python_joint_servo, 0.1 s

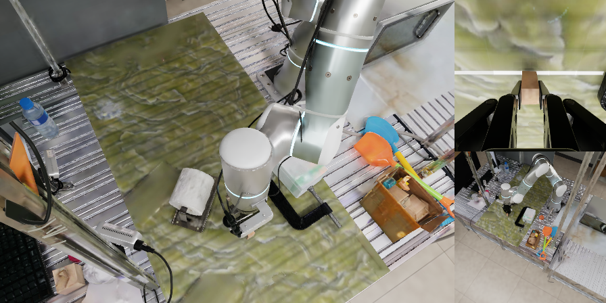R joints 49 -32 0 113 17 60 -57, 396 -450 45, 18 1 -98, -1 100 1, 22. Camera 536 -654 1003, -37 26 -89, 49 87 5
arm.servo_j([0.863, -0.553, -0.005, 1.970, 0.294, 1.052, -0.996])
arm.gripper.move(0.022)

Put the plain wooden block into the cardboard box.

arm.servo_j([0.880, -0.454, 0.012, 1.994, 0.262, 0.980, -1.022])
arm.gripper.move(0.000)
